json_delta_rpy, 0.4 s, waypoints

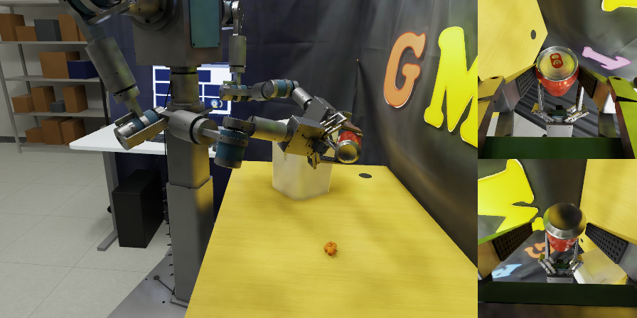R 569 -138 352, 64 72 -29, -42 1 -91, 92. L 572 -91 342, 64 -70 -32, 43 -2 90, 64. Base. Camera 592 -1022 620, -34 88 -34, 93 36 0

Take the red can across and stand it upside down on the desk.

{"right": {"position": {"x": -1.5, "y": -1.5, "z": -4.2}, "rotation": {"roll": -0.4, "pitch": 0.6, "yaw": -0.1}, "grip": 0.42}, "left": {"position": {"x": 1.0, "y": -0.5, "z": 3.0}, "rotation": {"roll": -0.5, "pitch": -0.1, "yaw": 0.1}, "grip": 0.24}}
